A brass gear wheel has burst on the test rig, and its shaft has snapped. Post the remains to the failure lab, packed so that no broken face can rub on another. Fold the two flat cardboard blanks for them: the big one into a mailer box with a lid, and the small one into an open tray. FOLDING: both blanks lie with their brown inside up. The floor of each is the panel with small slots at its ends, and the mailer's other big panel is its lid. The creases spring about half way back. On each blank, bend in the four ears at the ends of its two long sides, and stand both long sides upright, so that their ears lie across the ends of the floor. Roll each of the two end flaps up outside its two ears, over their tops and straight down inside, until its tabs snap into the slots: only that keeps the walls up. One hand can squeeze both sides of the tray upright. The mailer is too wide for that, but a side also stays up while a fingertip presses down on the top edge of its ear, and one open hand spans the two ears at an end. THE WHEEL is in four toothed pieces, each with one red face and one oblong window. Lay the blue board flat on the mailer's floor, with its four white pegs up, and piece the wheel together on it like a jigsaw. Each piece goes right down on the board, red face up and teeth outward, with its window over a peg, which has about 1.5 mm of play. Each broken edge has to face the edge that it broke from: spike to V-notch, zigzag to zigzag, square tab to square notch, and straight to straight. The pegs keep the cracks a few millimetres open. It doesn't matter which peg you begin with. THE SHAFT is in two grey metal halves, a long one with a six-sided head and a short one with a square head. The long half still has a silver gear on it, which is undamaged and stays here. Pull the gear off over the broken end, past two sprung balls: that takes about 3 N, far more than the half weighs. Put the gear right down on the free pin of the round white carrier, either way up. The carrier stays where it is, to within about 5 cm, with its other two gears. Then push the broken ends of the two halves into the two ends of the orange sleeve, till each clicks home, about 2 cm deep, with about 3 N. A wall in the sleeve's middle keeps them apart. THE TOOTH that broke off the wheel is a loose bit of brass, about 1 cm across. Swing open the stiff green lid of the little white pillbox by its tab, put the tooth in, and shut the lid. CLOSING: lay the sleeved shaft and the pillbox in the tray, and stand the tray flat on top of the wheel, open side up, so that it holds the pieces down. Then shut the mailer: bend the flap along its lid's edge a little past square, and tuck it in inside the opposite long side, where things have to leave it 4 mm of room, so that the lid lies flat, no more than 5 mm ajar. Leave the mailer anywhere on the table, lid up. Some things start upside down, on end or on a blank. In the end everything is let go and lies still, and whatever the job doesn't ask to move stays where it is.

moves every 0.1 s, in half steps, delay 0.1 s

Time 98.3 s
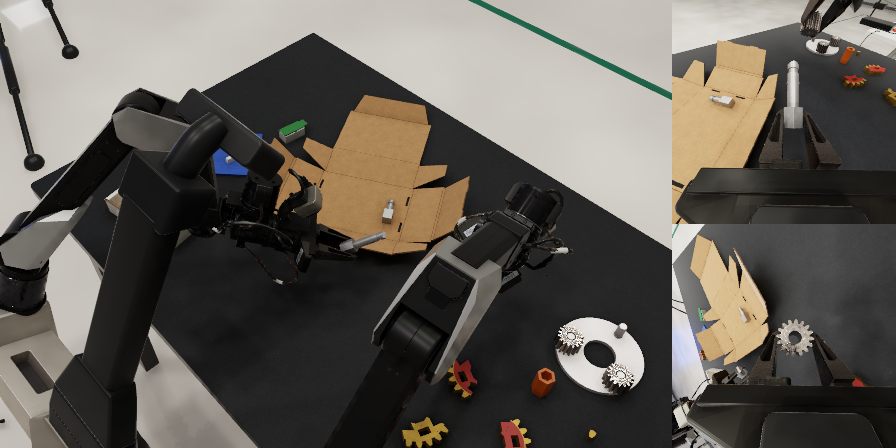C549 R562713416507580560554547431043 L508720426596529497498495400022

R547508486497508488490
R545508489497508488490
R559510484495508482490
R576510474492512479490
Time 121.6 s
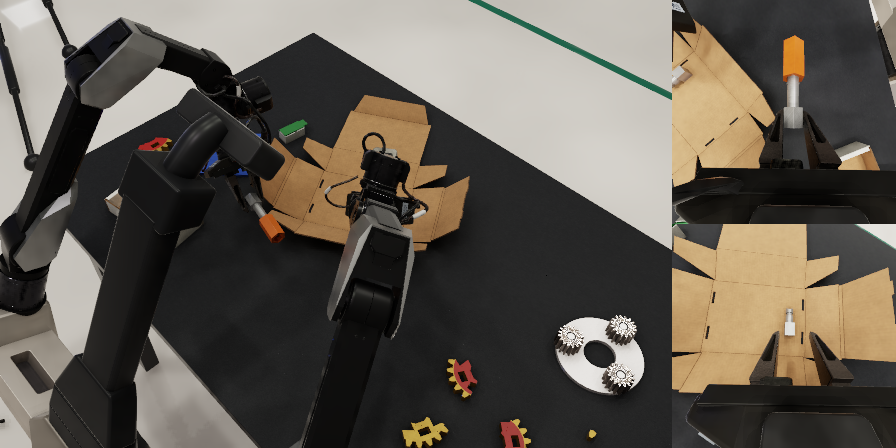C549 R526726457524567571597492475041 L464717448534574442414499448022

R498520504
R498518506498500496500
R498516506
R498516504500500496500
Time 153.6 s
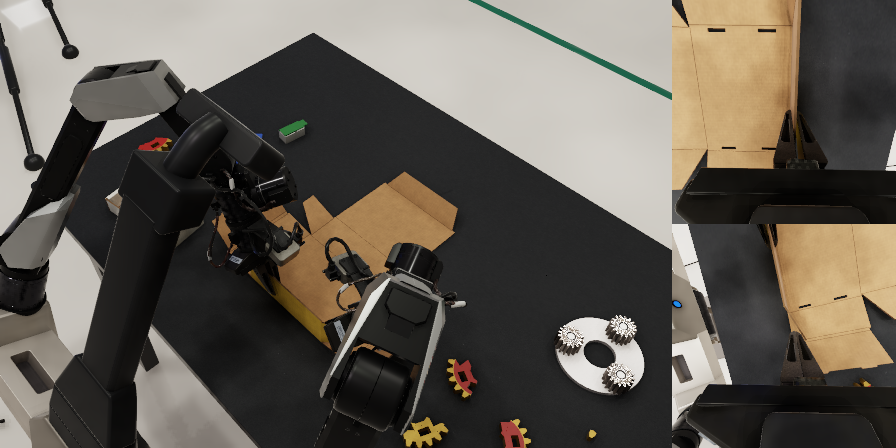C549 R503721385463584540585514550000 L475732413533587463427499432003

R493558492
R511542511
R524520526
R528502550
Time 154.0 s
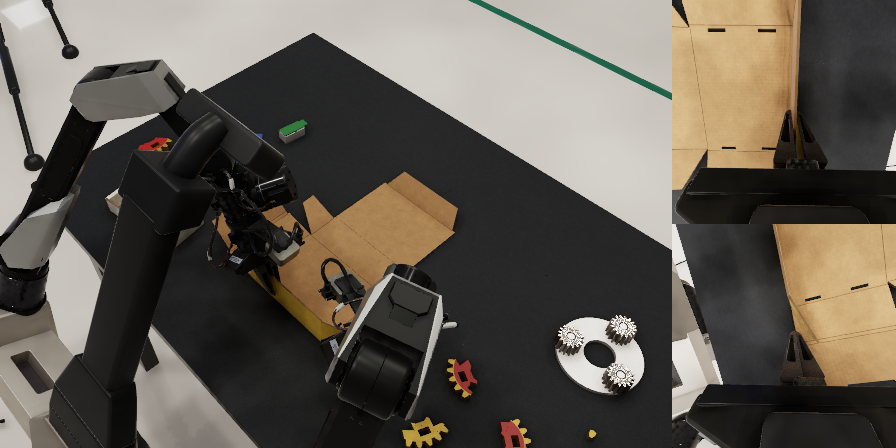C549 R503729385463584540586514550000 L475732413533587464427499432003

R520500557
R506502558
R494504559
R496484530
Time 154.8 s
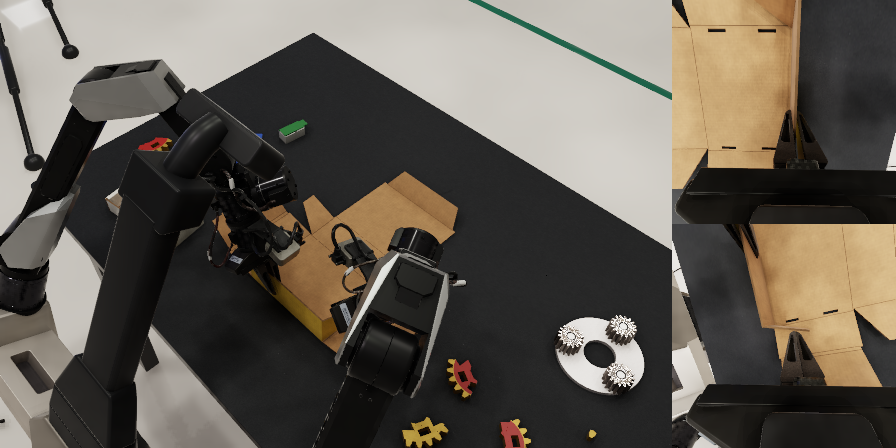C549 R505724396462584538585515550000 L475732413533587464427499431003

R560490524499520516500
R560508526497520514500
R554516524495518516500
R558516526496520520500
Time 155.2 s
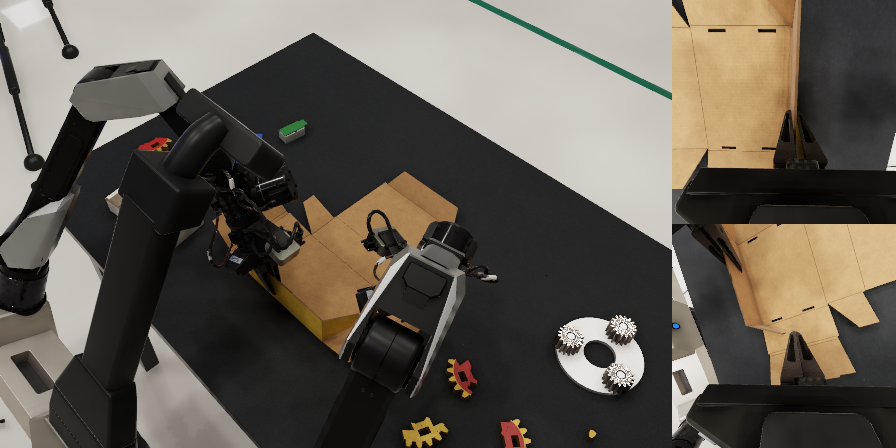C549 R515720399461581543589521541000 L475732413533587464427499431003

R556516524495518516500
R556518524493518517500
R560516530496522520500
R558516526497518514500
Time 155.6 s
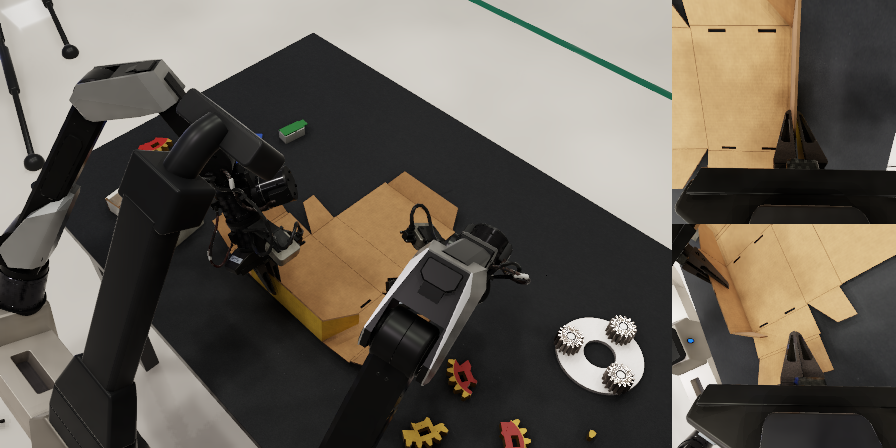C549 R526722404456577547589536527000 L475732413533587464427499431003

R556518524495518516500
R560516528496520520500
R558518524497518514500
R542542519497512512500
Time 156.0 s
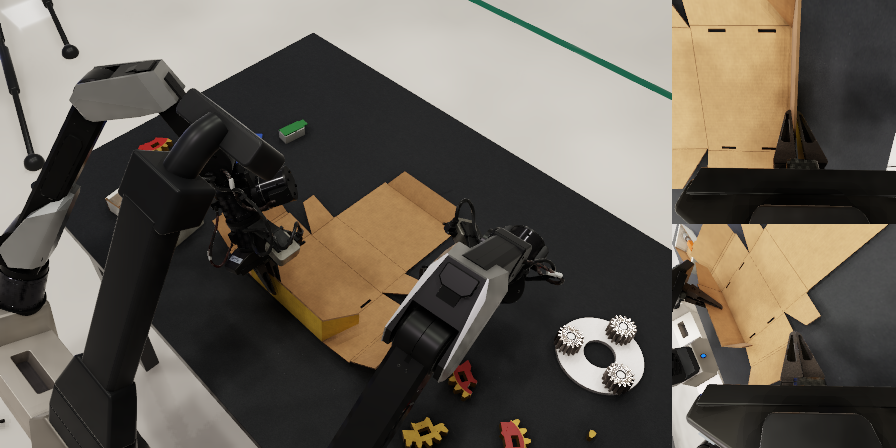C549 R536723409454573551588545515000 L475732413533587464427499431003

R531558518497510512500
R517574513497506508500
R504580506
R496550500
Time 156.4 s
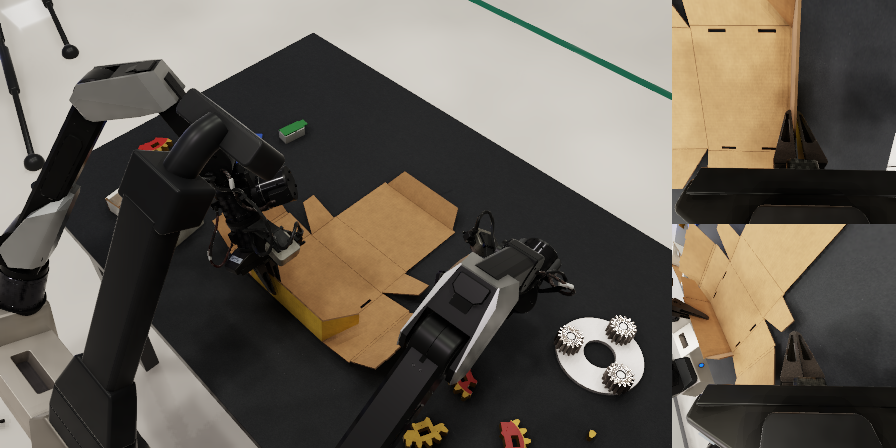C549 R543732412453571553586551508000 L475732413533587464427499431003

R496518498
R487498513
R478490526
R472486530
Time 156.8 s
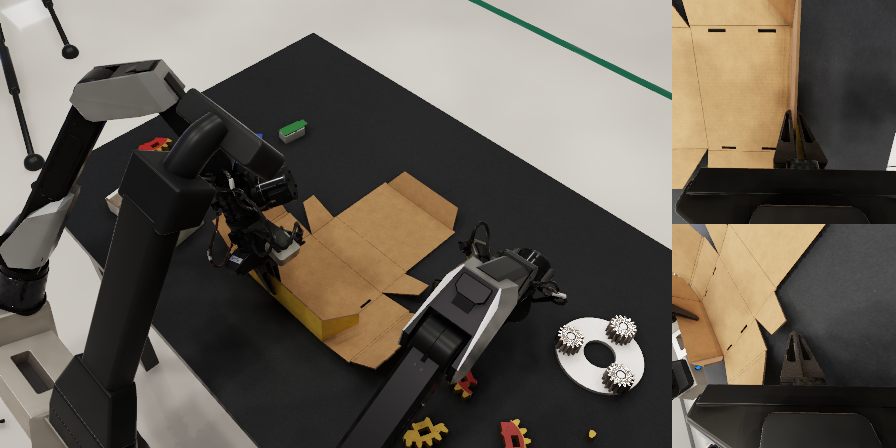C549 R541739414452571552585553507000 L475732413533587464427499431003

R476486528
R482474521
R483462517
R485454517
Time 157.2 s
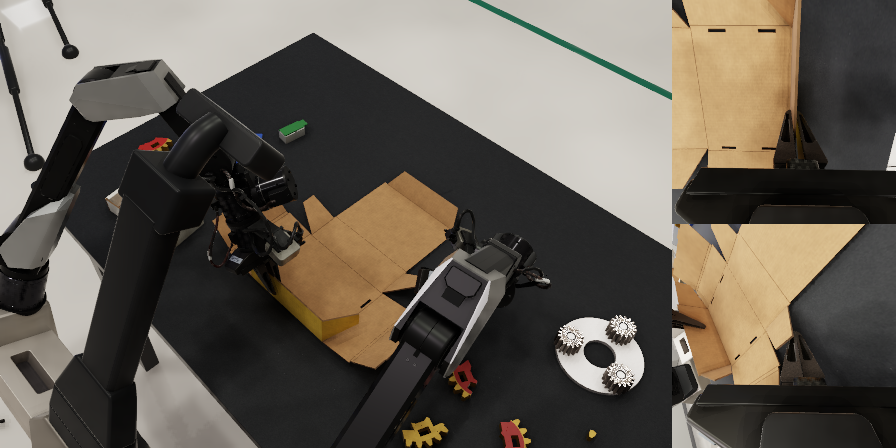C549 R536737418451571552584553507000 L475732413533587464427499431003

R484454521
R480462526
R476468528
R511456509506498498500
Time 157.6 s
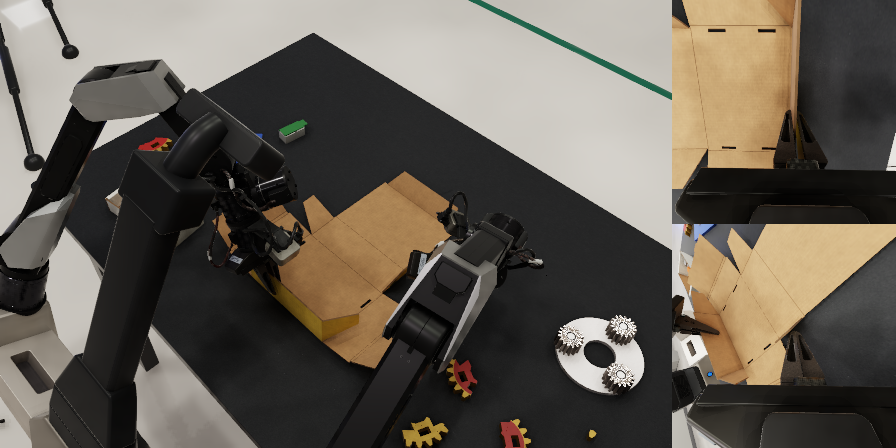C549 R533731422452571552585553507000 L475732413533587464427499431003

R550440492508498497500
R550460492506502496500
R522490500
R496506500
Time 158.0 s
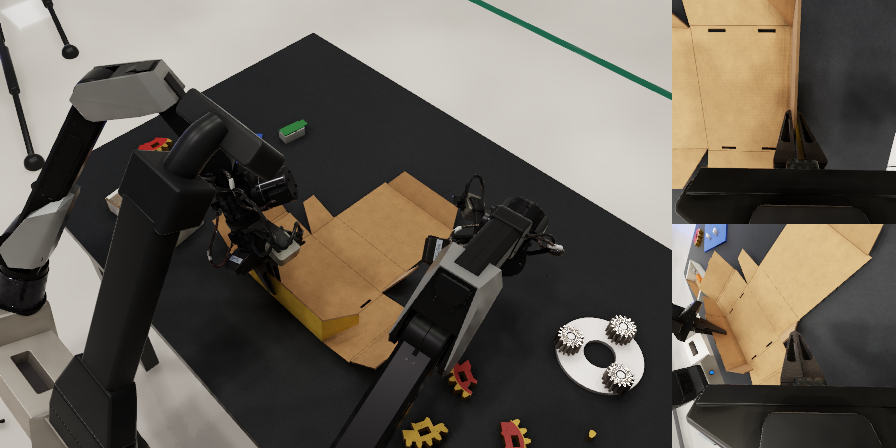C549 R539721422454570555586550508000 L475732413533587464427499431003

hold
hold
hold
R490500507513498491540
R483500513525496480540
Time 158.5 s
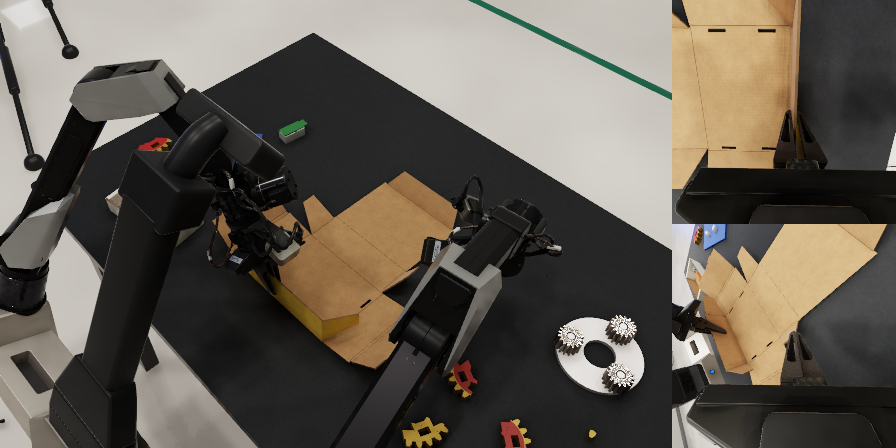C549 R539723423454570555586550509006 L475732413533587464427499431003

R473490510528494478540
R475480512532494475539
R479484512532496475526
R477490510530496476511
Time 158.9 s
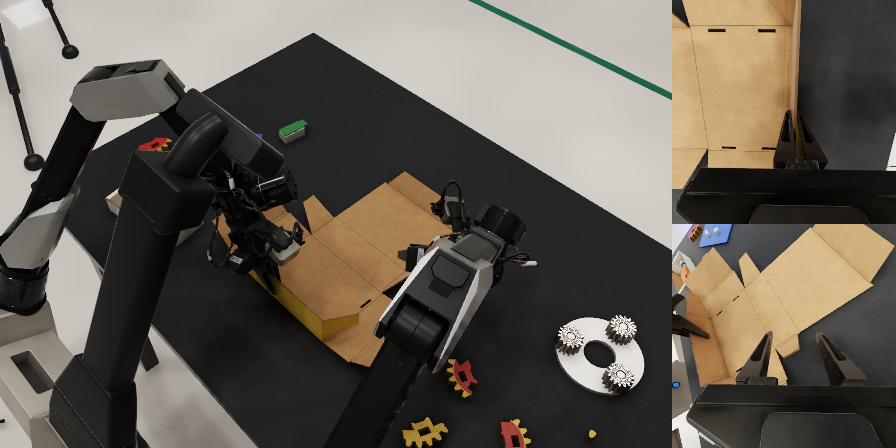C549 R534724426462564567592533521064 L475732413533587464427499431003

R479492512530494476500
R479494512530494476500
R481496511530496476500
R479498512528496478500
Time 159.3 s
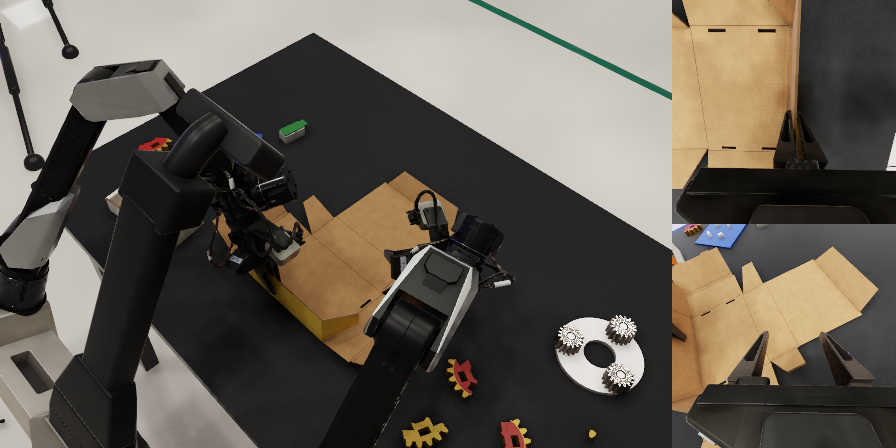C549 R531724429469556577595514529070 L475732413533587464427499431003

R486520503517498487500
R494542496506500496500
R498556494
R497564492
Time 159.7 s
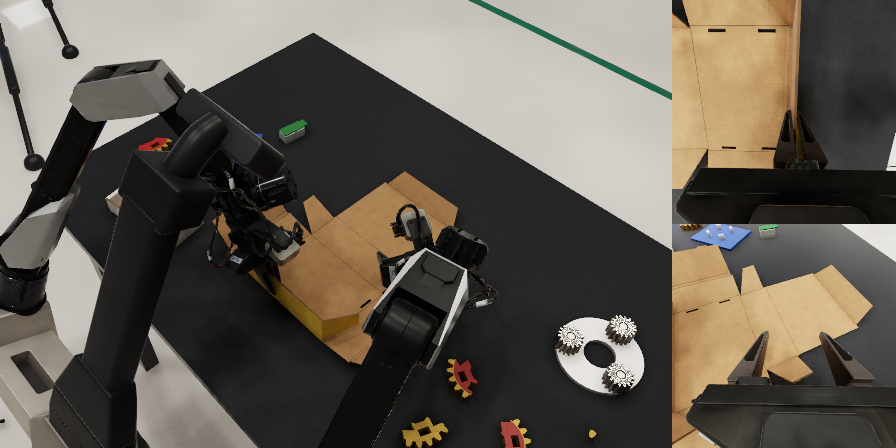C549 R528727431473547584595499531070 L475732413533587464427499431003

R489544487
R479522482
R476506480
R478496480
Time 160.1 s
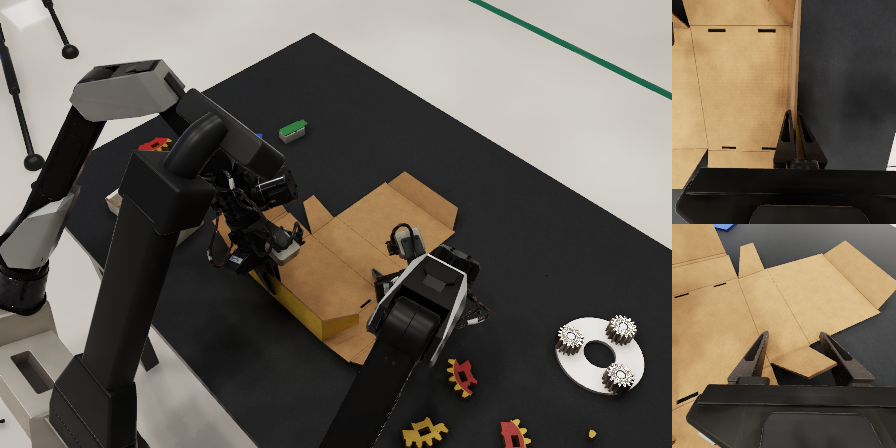C549 R526735428473549583595500531070 L475732413533587464427499431003

R481482481508500503500
R481472481515498509500
R480468479519498509500
R480470479521500508500
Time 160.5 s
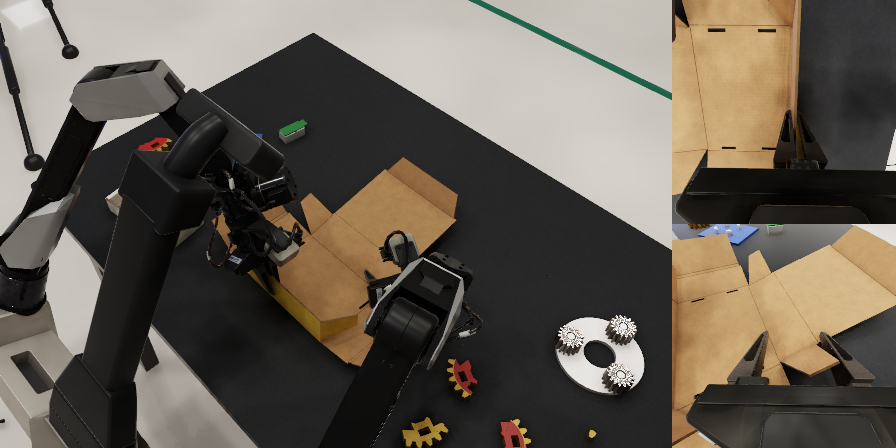C549 R523731425472541587595500531070 L475732413532587463427499432003

R476472476521500508500
R474476474523498508500
R474484470521488508500
R475490466519480509500
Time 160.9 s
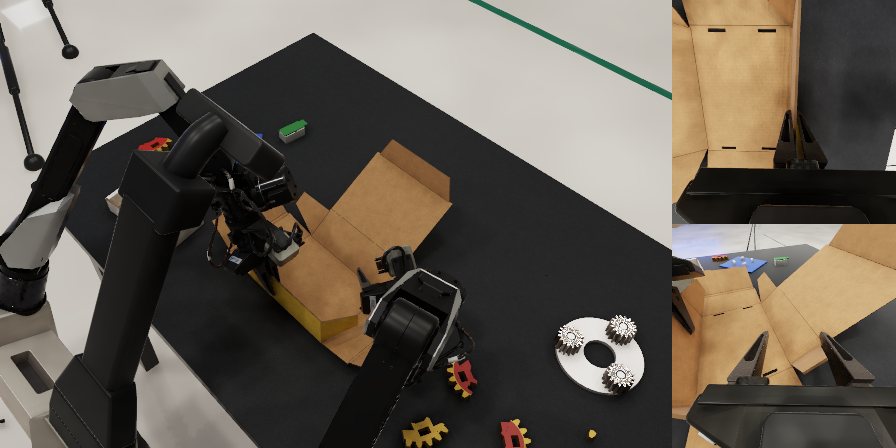C549 R519725422471527592595499531070 L475732413532587463427499432003

R479500465513478511500
R477502466509476511500
R477504464503476512500
R477506464501474514500
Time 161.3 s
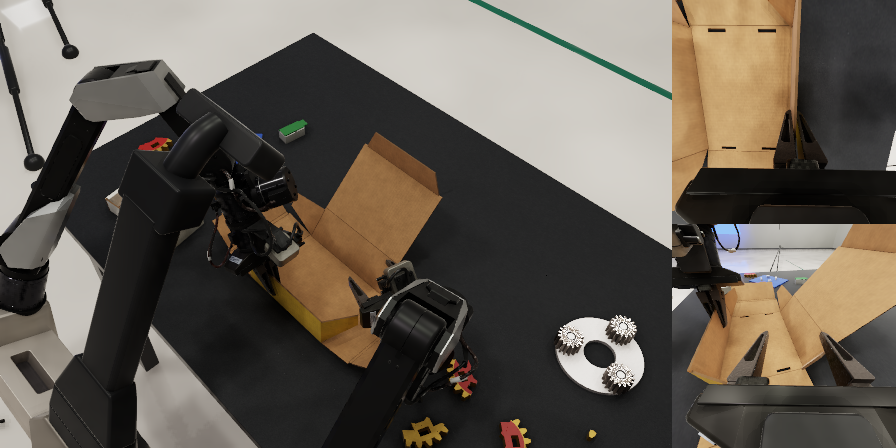C549 R514721415453512587588499548070 L475732413532587463427499432003

R477508464497474516500
R479512465495474516500
R479516467491482517500
R480520471487490517500
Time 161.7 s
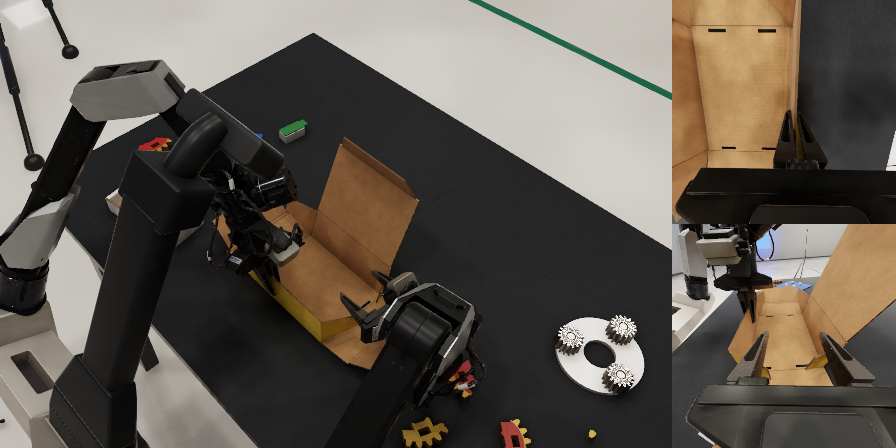C549 R509721408437506577577506563070 L475732413532587464427499432003

R485518481489494511500
R493514490492498507500
R487510511496500502500
R476510524500500500500
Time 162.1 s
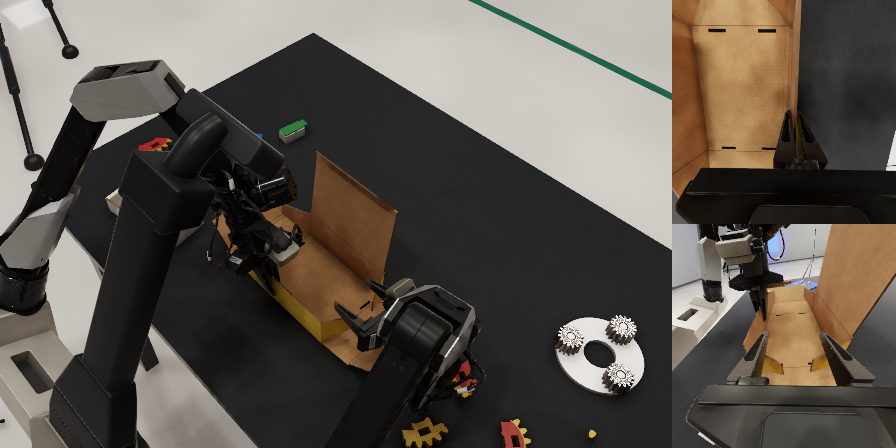C549 R507722406433505574574511566070 L475732413533587464427499432003

R468510532500498498500
R470510530
R472510530498498500500
R476510524
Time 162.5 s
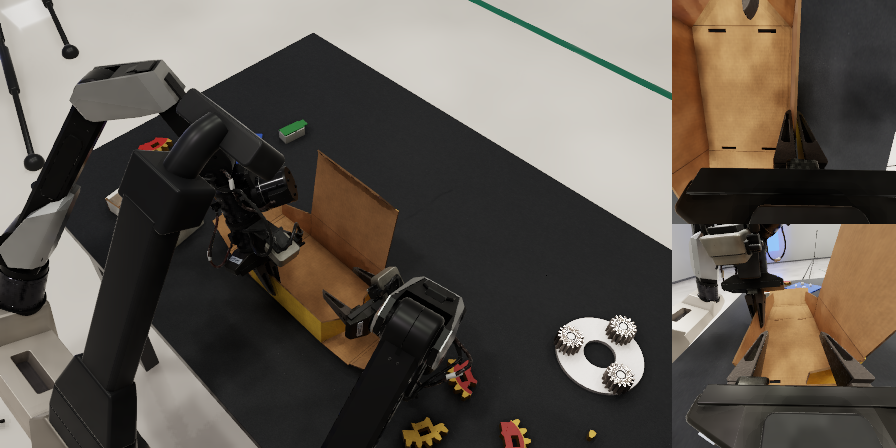C549 R502722411432505574574508567070 L475732413533587464427499432003

R481512519498500500500
R483512515
R485512511496498500500
R487512509
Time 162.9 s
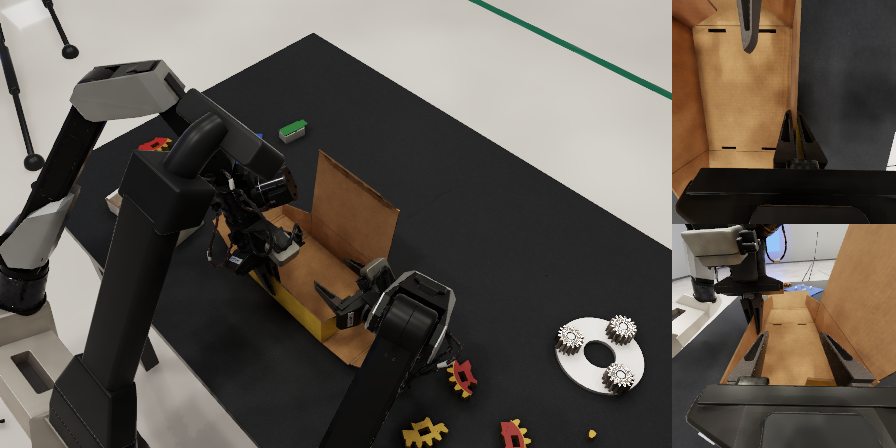C549 R498722416432504573573505568070 L475732413533587464427499432003

R487512509
R487510511496500502500
R488512507
R490514503502498496500
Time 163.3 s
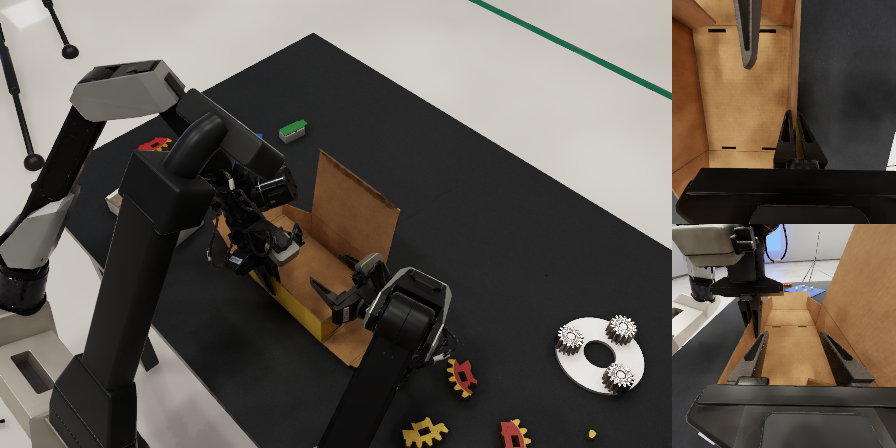C549 R496722418432504573573504568070 L475732413533587464427499432003

R494516500507500489500
R494514498504500494500
R496512498
R498512498
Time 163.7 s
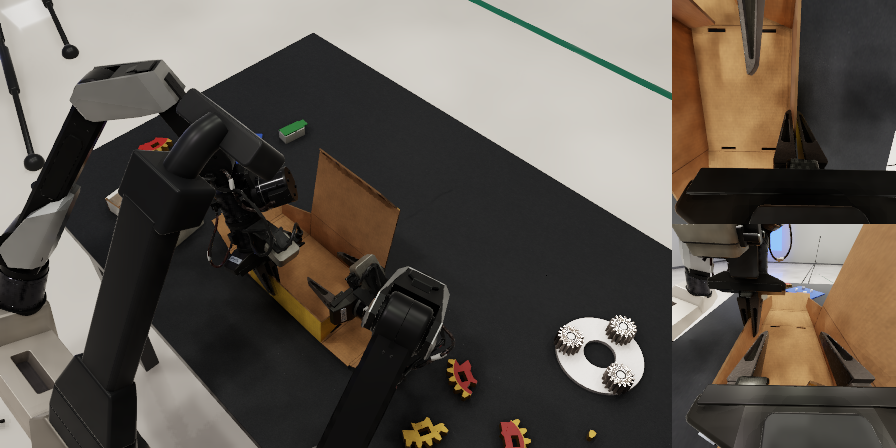C549 R496722419431504573573498569070 L475733413532587464427499432003

R498512498
R498512498
R498512498
R498510498
R498510498
R498510498
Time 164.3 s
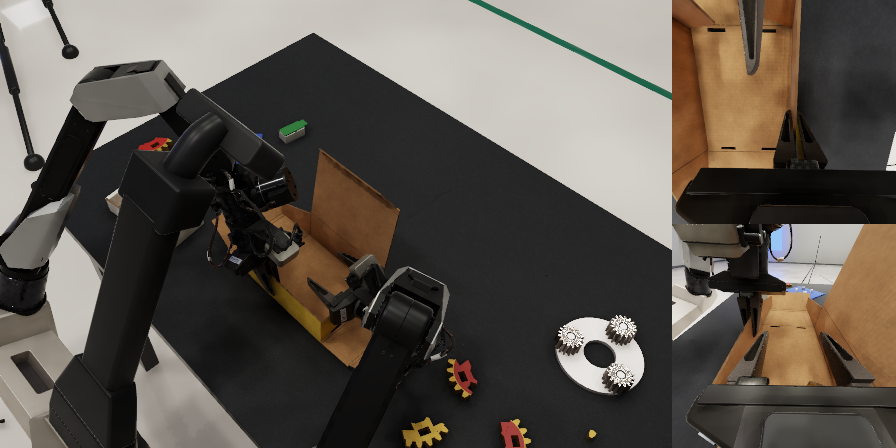C549 R496722419431504573573497569070 L475733413532587464427499432003

R500510498
R500510498
R498508498
R498508498
R500508498
R500510498
R498508498
R498508498
R500508498
R498508498494500502500 L502498500500500500539
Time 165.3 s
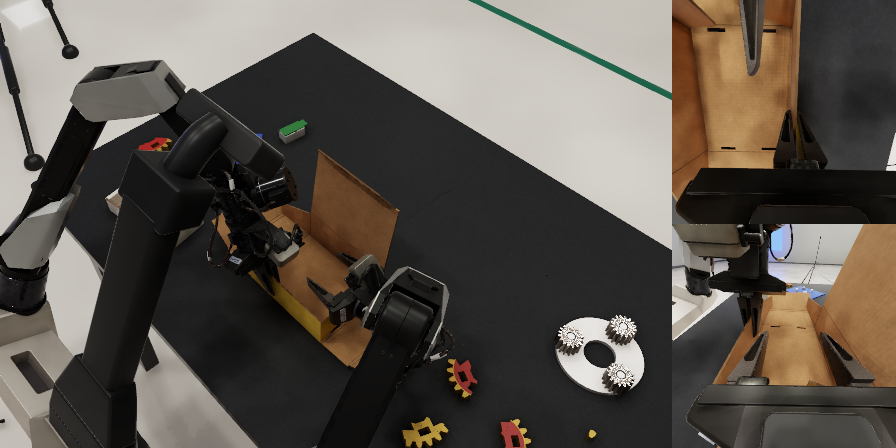C549 R495722419431504573573497569070 L475733413532587464427499432003

R498506496492500505500 L502500500500500500539
R500506496494502504500 L498504502500500500527
R500504498496502504500 L494508500500500502508
R502504498 L492476503
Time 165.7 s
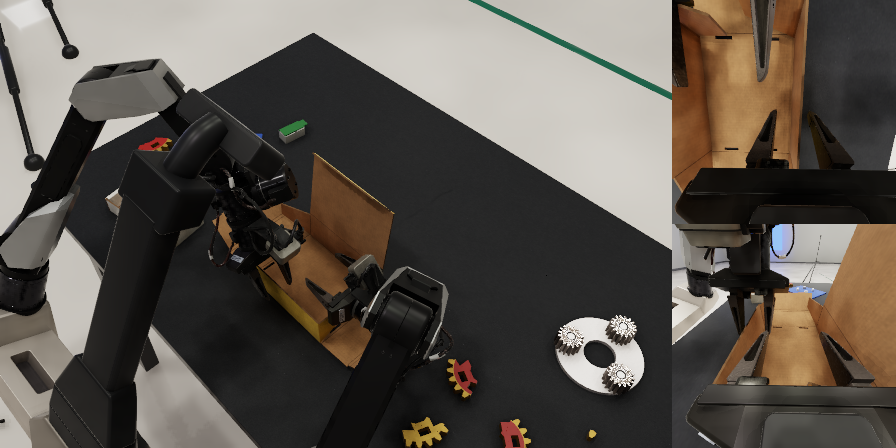C549 R495723418431504572572499569070 L476731413534586463427500432040

R502506498 L492446507
R500504498 L503426510502500498500
R500504498 L501440534506500494500
R502504498 L490462557510500495500
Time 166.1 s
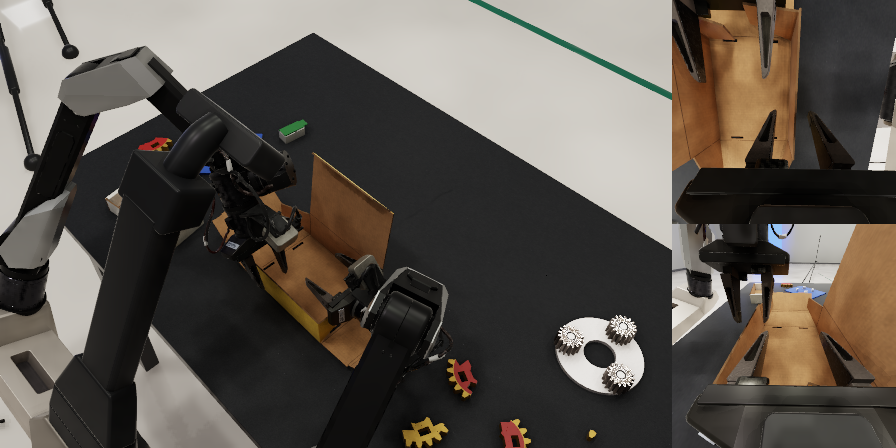C549 R495723418431504573573499569070 L475724414532588464427498432040

R500504498 L483476565510498497500
R502504498 L483482567510498495500
R502504498 L481488570510498495500
R502504498 L479492566508498497500
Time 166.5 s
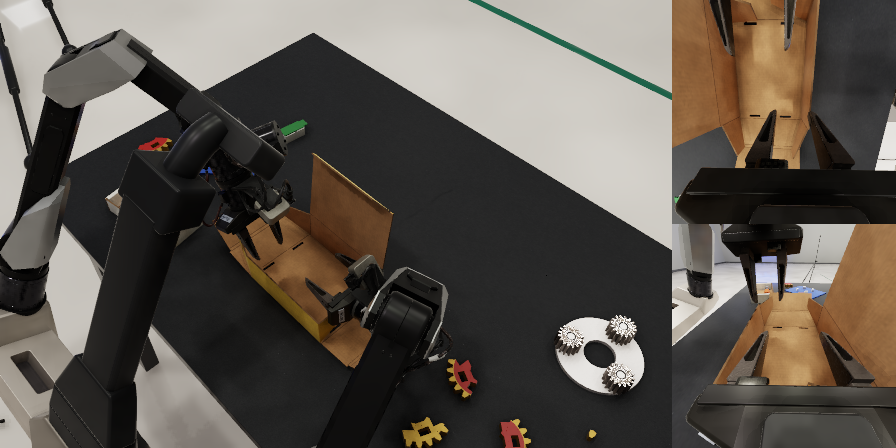C549 R495723418431504573573499569070 L472719427535589470427506432040

R500504498 L485496541
R502504498 L488498533504500500500
R502504500 L488498533506500500500
R502504500 L488498533
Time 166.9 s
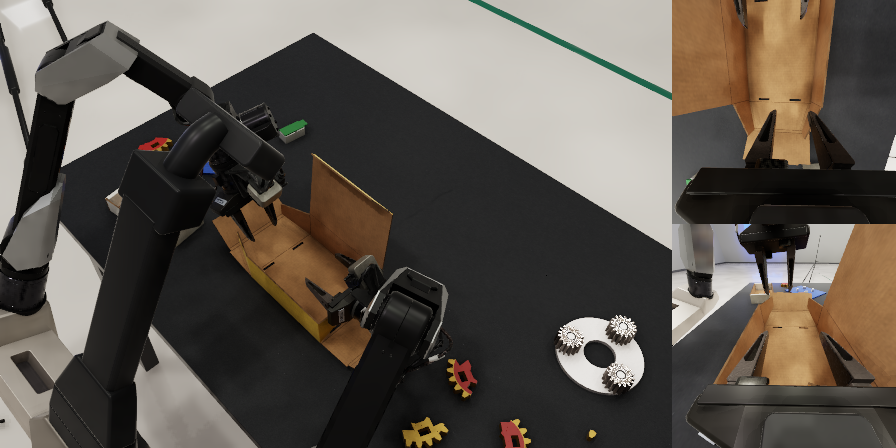C549 R495723418431504573573500569070 L469718435536590473427509432040

R502504500 L490496527504500498500
R502504500 L492498523
R502504500 L493498517
R502504500 L493500515502500500500
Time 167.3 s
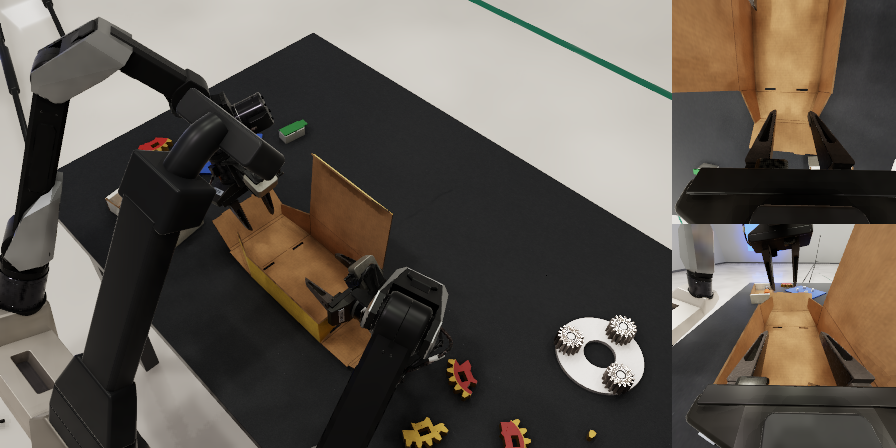C549 R495723418431504573573500569070 L468717440537590475427511432040

R502504500 L493500515
R502504500 L495500516502500500500
R502504500 L495500514
R502504500 L497500508
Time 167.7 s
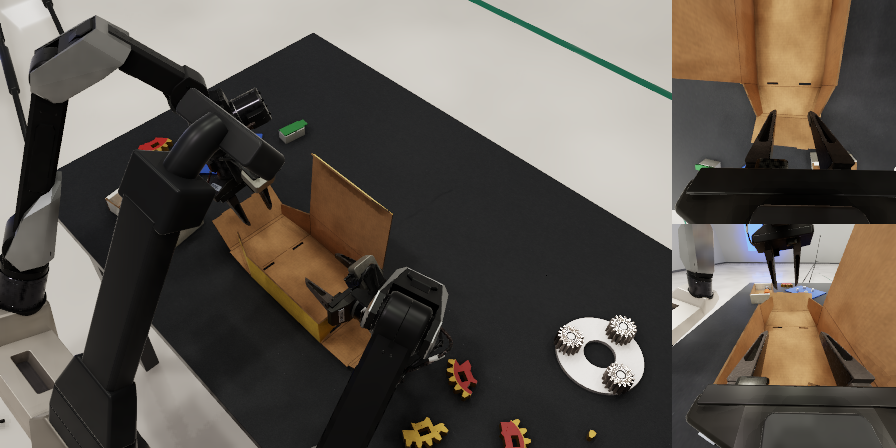C549 R495723418431504573573500569070 L467717443537590477427512432040

R502504500
R502504500
R502504500
R502504500
hold
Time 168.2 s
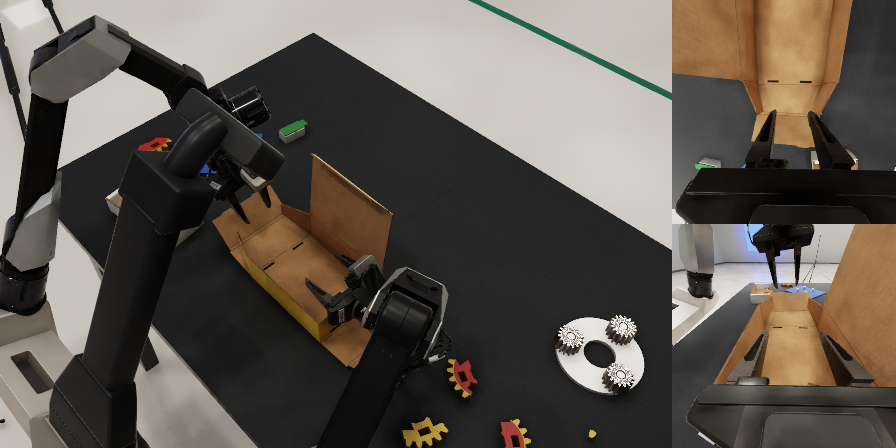C549 R495723418431504573573500569070 L467717444537590477427512432040

R502504500
R502504500
R502504500
R502504500
R502504500
R502504500
R502504498
R502504500500500498500 L492500497512498495540
R504504502502500496500 L483500493523496490540
R504504502 L475498486525498488540
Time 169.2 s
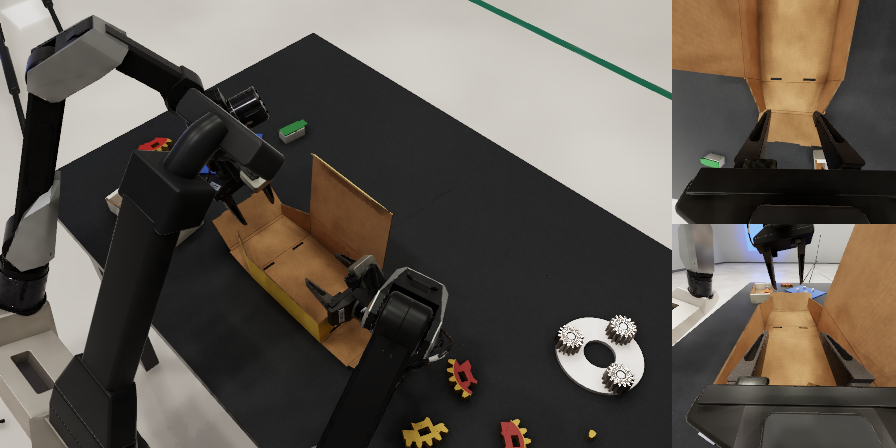C549 R495723418431504573573500569070 L467717445538590481428516432055

R506504502502500496500 L475496488523498486524
R506504502 L483496491513498491511
R504504500 L491498493
L498520498
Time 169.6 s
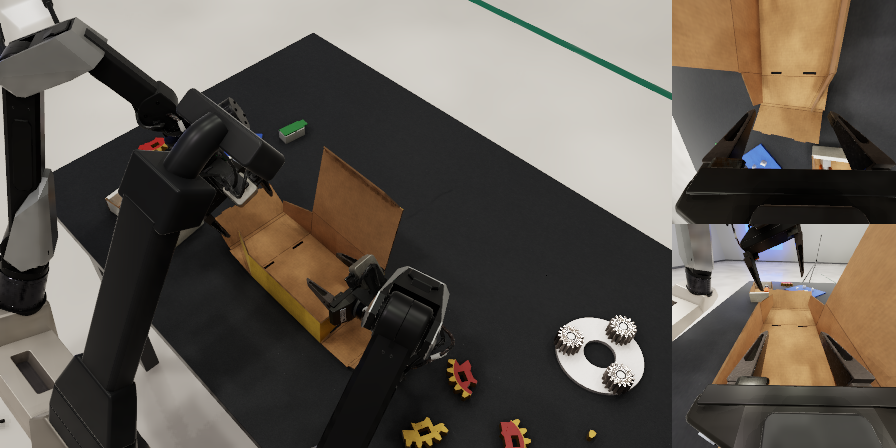C549 R495723419431505572572498569070 L463717443545589495431531435097

L498542498
L496556498
L494560496
L515540509
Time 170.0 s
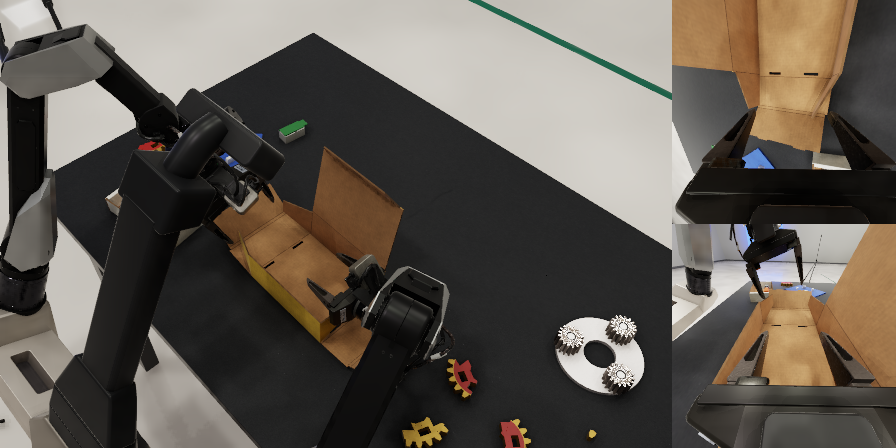C549 R495723419431505572572498569070 L463723443547588496432533435097

L534520520
L550506528
L550506526
L533508518
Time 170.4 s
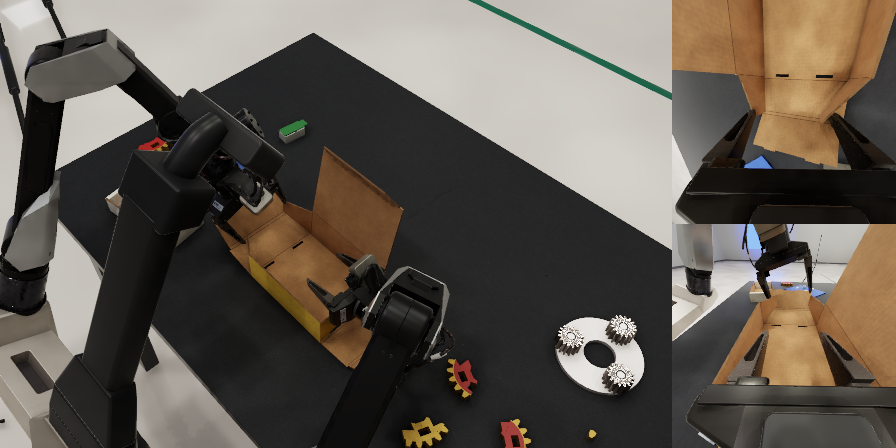C549 R495723419431505572572498569070 L469725447546589495431532435097

L515512509491500511500
L502516502483502519500
L504518506482500521500
L502522504480498524500
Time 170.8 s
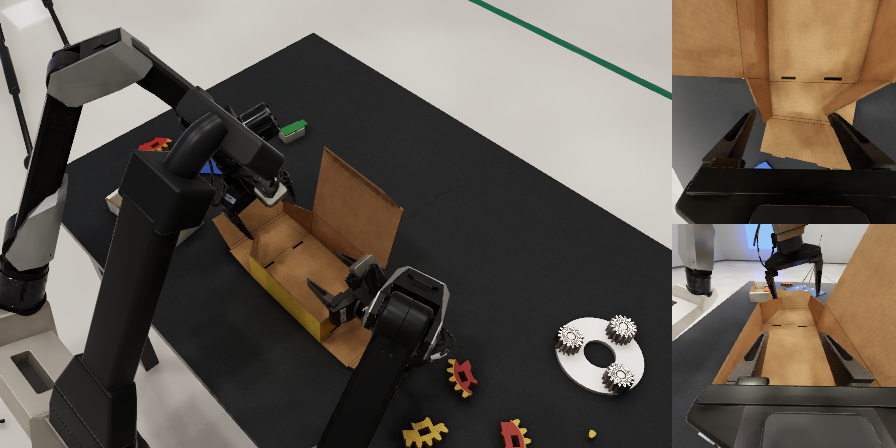C549 R495723419431505572572498569070 L472726449539591488428522434097

L502522506480498524500
L504522504480500524500
L500518496489500515500
L497516488496500506500
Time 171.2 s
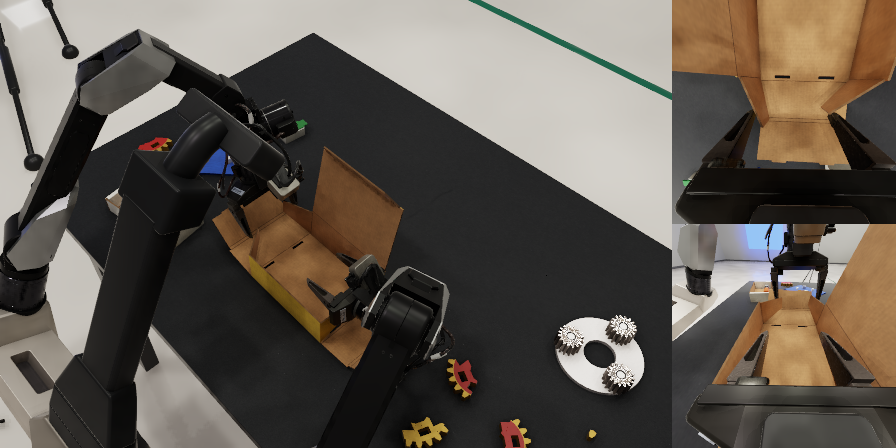C549 R495723419431505572572498569070 L472729449526594476427503432097

L491508483
L491504483
L491500483
L491500481
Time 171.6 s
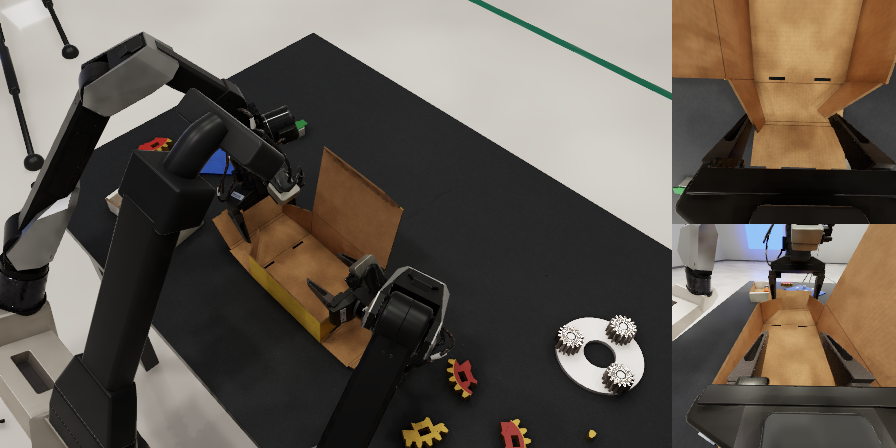C549 R495723419431505572572498569070 L472730448524594475427501432097

L491502483
L493502488
L496502494
L498502496
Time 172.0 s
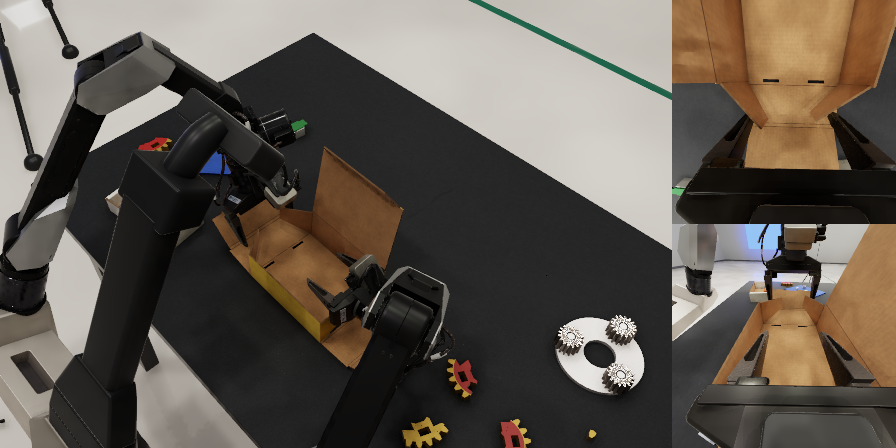C549 R495723419431505572572498569070 L470730445525594475427501432097

L498502496
L498502496
L498502496
hold
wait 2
